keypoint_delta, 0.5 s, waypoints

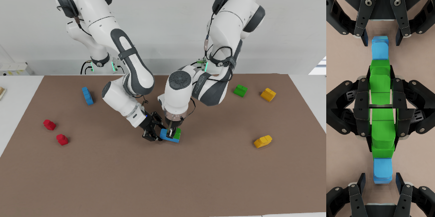R 10 761 397, 66 73 -18, -28 1 -96, 62. L 57 716 380, 0 100 0, 28 0 96, 31. Camera 791, 2 81 59, 100 -2 0

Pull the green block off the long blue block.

R507505498498501495501501503 L502499502492500470509500530
